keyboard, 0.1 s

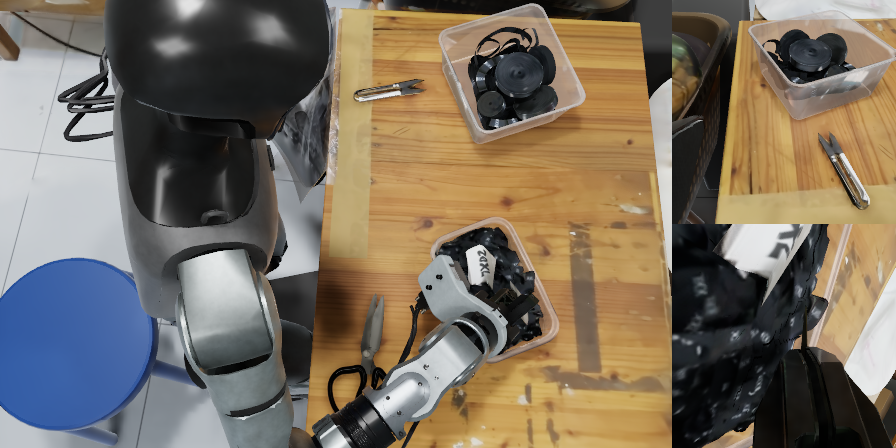R 211 784 139, 56 68 48, 52 -74 43, 0. L -20 671 527, 96 24 -14, -14 -1 -99, 82. Camera 853, 0 96 29, 100 0 0

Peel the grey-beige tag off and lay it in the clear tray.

R> x1
